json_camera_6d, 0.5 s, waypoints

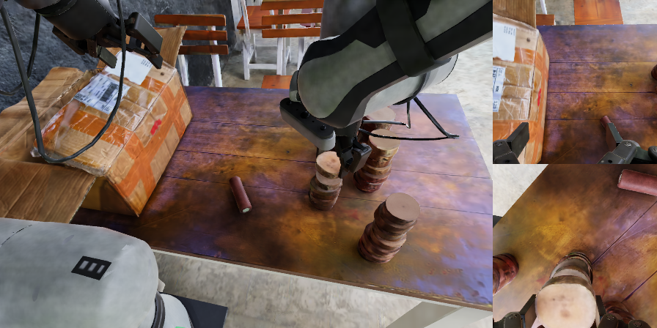R 183 0 589, 12 66 75, -53 -59 61, 64. L -192 -176 485, 22 22 95, 97 9 -24, 88. Camera 617, -11 -64 -76
{"right": {"position": [0.183, 0.000, 0.589], "rotation": [-0.841, 0.465, -0.277, -0.529, -0.595, 0.605], "gripper": 0.064}, "left": {"position": [-0.192, -0.176, 0.485], "rotation": [0.134, -0.972, 0.191, 0.967, 0.087, -0.239], "gripper": 0.088}}

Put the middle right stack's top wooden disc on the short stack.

{"right": {"position": [0.183, 0.013, 0.603], "rotation": [-0.841, 0.465, -0.277, -0.530, -0.603, 0.597], "gripper": 0.023}, "left": {"position": [-0.192, -0.176, 0.485], "rotation": [0.134, -0.972, 0.191, 0.967, 0.087, -0.239], "gripper": 0.088}}
